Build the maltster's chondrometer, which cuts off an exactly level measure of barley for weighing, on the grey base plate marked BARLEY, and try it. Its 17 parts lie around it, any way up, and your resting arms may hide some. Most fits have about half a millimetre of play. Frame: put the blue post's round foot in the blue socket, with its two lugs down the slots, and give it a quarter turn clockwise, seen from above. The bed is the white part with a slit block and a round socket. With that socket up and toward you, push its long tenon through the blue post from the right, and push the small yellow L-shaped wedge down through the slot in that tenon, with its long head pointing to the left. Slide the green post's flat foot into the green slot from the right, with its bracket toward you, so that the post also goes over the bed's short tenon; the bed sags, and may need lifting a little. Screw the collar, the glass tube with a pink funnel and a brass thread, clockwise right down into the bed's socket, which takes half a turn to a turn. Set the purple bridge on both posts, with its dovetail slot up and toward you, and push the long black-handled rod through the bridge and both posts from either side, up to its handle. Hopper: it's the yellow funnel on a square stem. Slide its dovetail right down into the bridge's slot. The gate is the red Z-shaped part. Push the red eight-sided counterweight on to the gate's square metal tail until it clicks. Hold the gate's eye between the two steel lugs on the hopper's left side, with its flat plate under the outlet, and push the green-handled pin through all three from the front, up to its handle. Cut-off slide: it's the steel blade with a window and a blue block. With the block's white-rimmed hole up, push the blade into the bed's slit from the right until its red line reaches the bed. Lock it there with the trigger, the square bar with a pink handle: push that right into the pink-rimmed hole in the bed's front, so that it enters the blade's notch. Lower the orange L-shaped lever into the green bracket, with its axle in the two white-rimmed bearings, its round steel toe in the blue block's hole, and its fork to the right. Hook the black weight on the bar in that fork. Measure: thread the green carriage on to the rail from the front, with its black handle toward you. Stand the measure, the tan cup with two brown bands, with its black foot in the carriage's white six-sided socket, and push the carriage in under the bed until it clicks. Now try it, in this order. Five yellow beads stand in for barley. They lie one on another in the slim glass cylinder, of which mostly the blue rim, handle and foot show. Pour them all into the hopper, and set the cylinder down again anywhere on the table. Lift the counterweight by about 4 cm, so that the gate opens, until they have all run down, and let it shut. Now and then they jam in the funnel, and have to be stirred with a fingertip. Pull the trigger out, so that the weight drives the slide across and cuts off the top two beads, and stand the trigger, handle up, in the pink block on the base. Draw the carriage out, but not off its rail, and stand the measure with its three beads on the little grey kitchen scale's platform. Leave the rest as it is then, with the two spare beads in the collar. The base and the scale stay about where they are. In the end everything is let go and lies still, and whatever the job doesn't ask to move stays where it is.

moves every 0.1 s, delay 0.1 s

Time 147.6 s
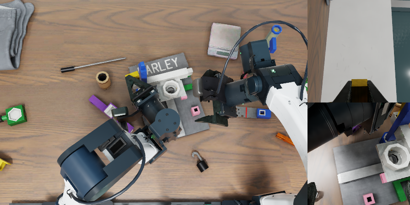C572 R529689308428569501495493600091 L484689329441500580497400498015

R497497494508493494500 L502505502497503504490
R497496494507494494500 L502505502497503504490
R497496494507493494500 L503505502497503504490
R496494493508493494500 L503505502497503504490
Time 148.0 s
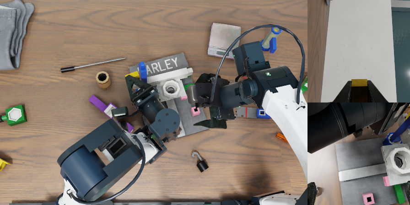C572 R528689306431572500488489599091 L484689329441500580497400498015

R497494497508495496500 L502505502497503504490
R499493500507497497500 L502505502497502504490
R500495501505498498500 L502505502497503504490
R500496500504498498500 L502505502497503504490
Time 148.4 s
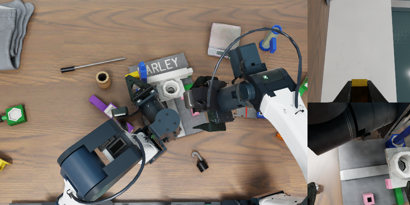C572 R527689305433574500485487598091 L484689329441500580497400498015

R500495500503498499500 L502505502497503504490
R500495500503498499500 L503505502497503504490
R500495501503498499500 L503505502497503504490
R500495501503499500500 L502505502497503504490
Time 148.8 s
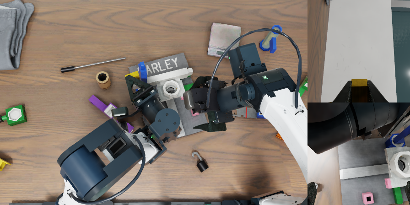C572 R527689305434575500484485598091 L484689329441500580497400498015

R500496501 L502505502497502504490
R500498501 L502505502497503504490
L502505502497503504490
L502505502497503504490
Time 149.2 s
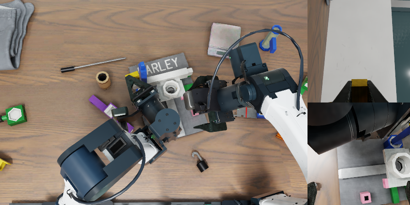C572 R527688305434575501483483597091 L484689329441500580497400498015

L503505502497503504490
L503503502497503504490
L502501503498503503490
L502500503498503503490
L501499504498503503490
L502498504498504503490
L502498505498505503490
L502498505498505503490
L502498505498506502490
L501498506499506502490
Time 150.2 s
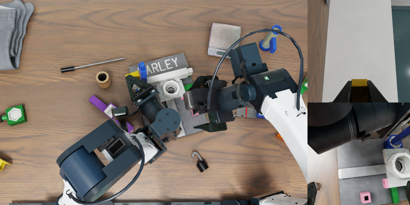C572 R527688305434575501483483597091 L485688330442500581500400500015

L500499505500506501490
L500500505500505501490
L500500505499504502490
L500500505499503502490
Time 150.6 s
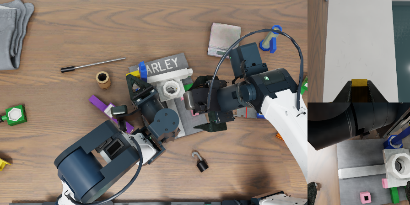C572 R527688305434575501483483597091 L485688330444500583500400500015

L500500505499503501490
L500500505499503501490
L500499503
L500495502502501497490
